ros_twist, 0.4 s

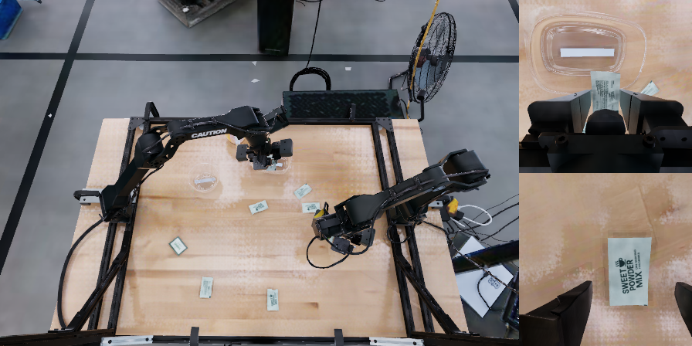R -63 -243 36, 2 0 -100, 34 94 1, 56. L 164 -31 86, -7 -32 -94, -5 -94 32, 31. Camera -302 6 1020, 41 0 -91, 1 -100 0

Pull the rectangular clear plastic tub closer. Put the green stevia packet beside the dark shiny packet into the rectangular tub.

right_twist: {linear: {x: 0.000, y: 0.000, z: 0.000}, angular: {x: 0.00, y: 0.00, z: 0.00}}
right_gripper: {position: 0.056}
left_twist: {linear: {x: 0.064, y: -0.013, z: 0.004}, angular: {x: -0.11, y: -0.07, z: -0.16}}
left_gripper: {position: 0.027}
